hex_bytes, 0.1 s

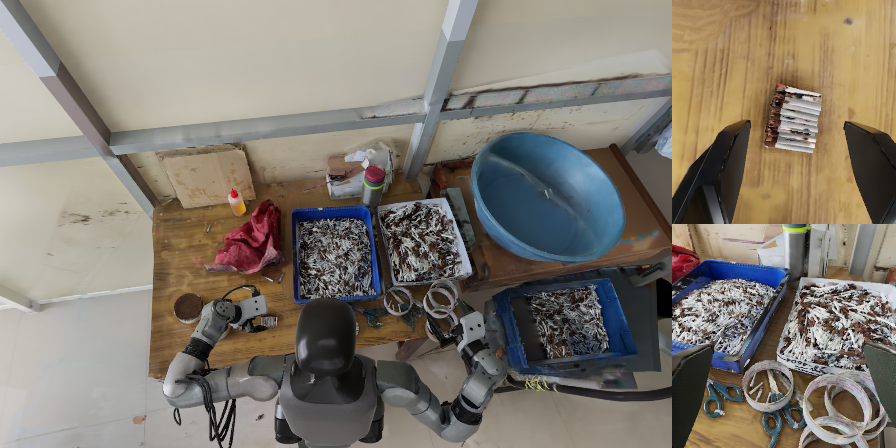R 286 938 280, -39 27 88, 92 5 39, 82. L -182 1118 304, 58 81 12, 22 -1 -97, 54. Camera 1166, 2 88 48, 100 -2 0

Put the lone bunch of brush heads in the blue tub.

8008008008008008000007D07FF8757CC80784B57A
